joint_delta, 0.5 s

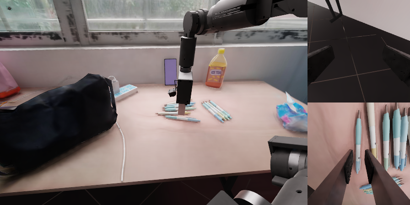R joints 57 87 71 69 7 79 -64, 455 -401 45, -1 -1 -100, 70 -71 0, 20. L joints -78 -91 104 -101 19 44 -21, 566 403 -370, 74 1 -67, 1 -100 0, 86. Torso joints 308. Base. Head -35 32. Camera 129 -43 370, 70 -49 -52, -57 -82 0

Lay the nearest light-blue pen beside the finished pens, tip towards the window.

R501501499514502487507499 B500500500 E501500
